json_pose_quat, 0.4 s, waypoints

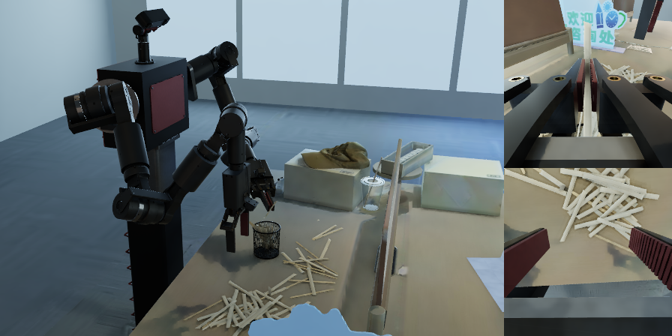R 446 -434 181, 0 2 -100, -1 -100 -2, 86. L 453 -189 193, 55 -79 -26, -82 -58 1, 6. Camera 943 -1675 885, -32 88 -34, 94 35 0
{"right": {"position": [0.446, -0.434, 0.181], "rotation": [0.011, -1.000, 0.006, -0.001], "gripper": 0.086}, "left": {"position": [0.453, -0.189, 0.193], "rotation": [0.285, 0.705, -0.362, 0.539], "gripper": 0.006}}

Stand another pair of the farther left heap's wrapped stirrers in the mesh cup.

{"left": {"position": [0.454, -0.188, 0.174], "rotation": [0.281, 0.698, -0.371, 0.543], "gripper": 0.000}}
